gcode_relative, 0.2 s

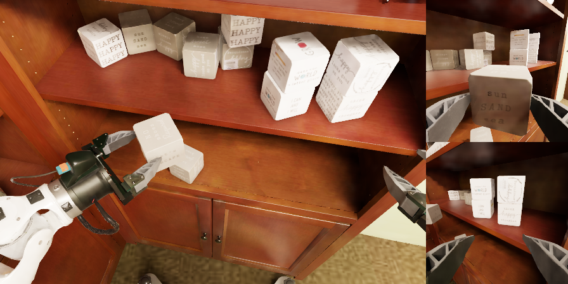R 321 -289 360, 87 46 -17, 46 -89 0, 83. L 394 153 300, 67 -74 -3, -74 -67 -1, 80. Camera 69 20 752, 60 1 -80, 1 -100 0

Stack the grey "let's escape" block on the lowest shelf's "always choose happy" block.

T1 G91 G1 X0.0 Y0.0 Z0.0 A0.0 B0.0 C0.0 S84.0
T2 G91 G1 X-0.5 Y0.2 Z-20.4 A0.1 B0.4 C1.8 S59.5
